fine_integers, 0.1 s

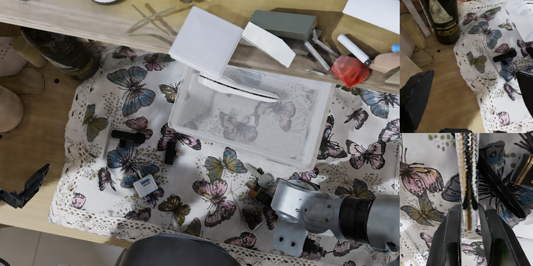R 192 -181 26, 7 -37 -93, 19 92 -35, 14. L 156 291 164, 78 -27 -57, -32 -95 0, 82. Camera 148 12 832, 15 3 -99, 22 -98 0
19168,-18149,2611,2732,29752,-5562,1443,15575,29070,16375,26208,-4269,13684,8180

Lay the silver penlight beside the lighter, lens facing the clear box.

19643,-18025,1881,2900,29523,-5506,0,15574,29077,16382,26216,-4276,13685,8180
